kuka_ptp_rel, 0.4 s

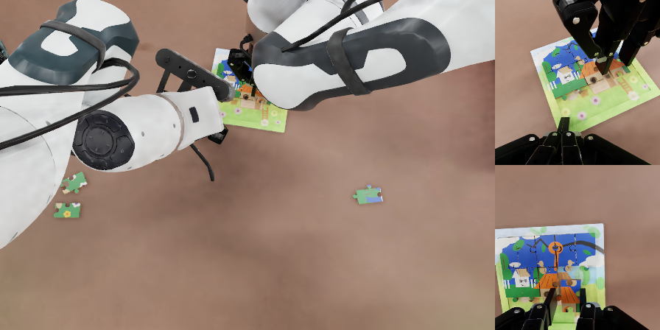R joints 35 35 11 -109 -4 145 58, 426 -52 32, -3 7 -100, -17 -98 -6, 30. L joints -100 46 52 -130 48 199 -86, 385 47 20, 49 -27 -83, -52 -85 -4, 0. Camera -4 -24 866, 33 0 -94, 3 -100 1

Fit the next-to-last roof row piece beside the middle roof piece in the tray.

R: PTP_REL {A1 -0.08, A2 0.20, A3 0.06, A4 0.31, A5 0.34, A6 -0.32, A7 -0.34}
R: GRIP(20.4)
L: GRIP(0.1)
